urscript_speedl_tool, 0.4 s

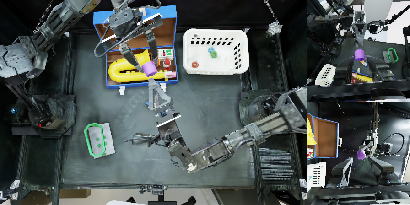R -9 474 156, -43 -8 90, -16 -97 -16, 49. L -24 464 202, 38 57 -73, -92 16 -36, 31. Camera 860, -2 98 22, 100 2 0

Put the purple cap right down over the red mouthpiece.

speedl(in_tool([0.001, -0.001, 0.028, 0.00, 0.00, 0.00]), a=5) # right
rq_move(48) # right
speedl(in_tool([0.000, 0.000, 0.000, 0.00, 0.00, 0.00]), a=5) # left
rq_move(255) # left
